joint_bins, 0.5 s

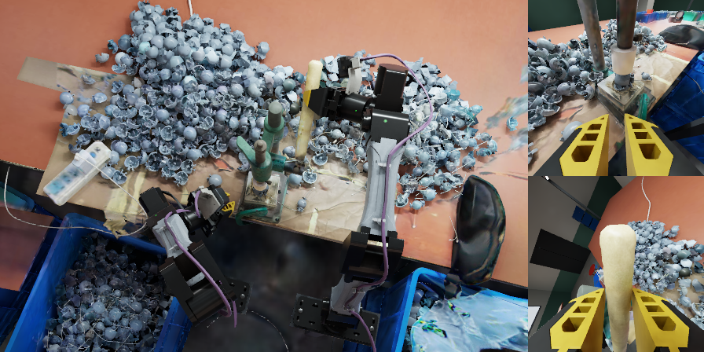R joints 4 105 106 -51 -61 7, 419 15 319, 25 89 -38, 50 -45 -74, 28. L joints 47 71 21 -38 67 87, 209 160 83, 68 -62 -38, -67 -74 1, 15. Camera -111 -4 1378, 30 7 -95, 24 -97 0

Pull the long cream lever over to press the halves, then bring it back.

127 172 170 75 125 132 70 128 128 128 128 128 128 40
